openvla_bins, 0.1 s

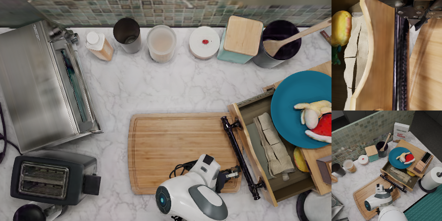R 253 205 976, 67 -8 73, -68 32 66, 0. Camera 1070, -1 -5 -100

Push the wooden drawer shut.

139 124 128 130 127 126 1
